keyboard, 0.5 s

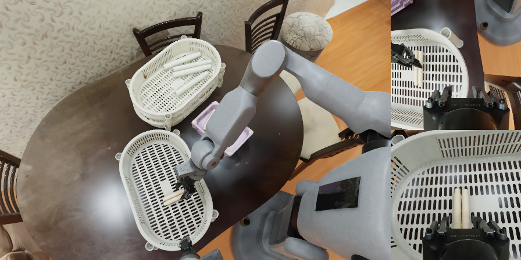R -68 1014 185, -36 90 -26, -41 10 90, 45. L -20 912 -8, -4 96 27, 41 26 -87, 43. Camera 1107, 0 90 43, 100 0 0

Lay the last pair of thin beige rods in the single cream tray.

R> d41 r80 w87 i2 q7 j2
